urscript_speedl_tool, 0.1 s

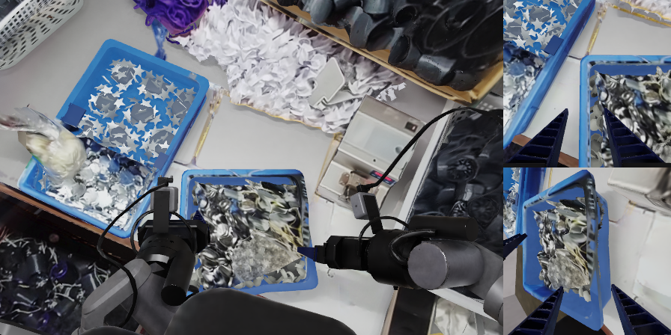R 116 1056 139, -63 74 25, 77 63 8, 65. L -129 1063 207, 6 76 64, 100 -7 -1, 50. Camera 1140, 0 96 27, 100 0 0

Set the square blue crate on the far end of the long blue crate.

speedl(in_tool([-0.010, 0.041, 0.041, 0.05, 0.02, -0.03]), a=5) # right
rq_move(122) # right
speedl(in_tool([-0.031, 0.004, 0.027, -0.06, -0.04, 0.03]), a=5) # left
rq_move(158) # left
